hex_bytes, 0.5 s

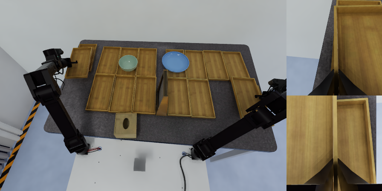R 674 741 413, 2 88 48, 100 3 -10, 5. L -512 750 702, -4 66 75, 100 0 6, 5. Camera 834, -1 86 50, 100 1 0

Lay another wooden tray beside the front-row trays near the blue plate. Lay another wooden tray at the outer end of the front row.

7BB3FD8DB82D8137B6FFF37880F2CA76480A887FFF
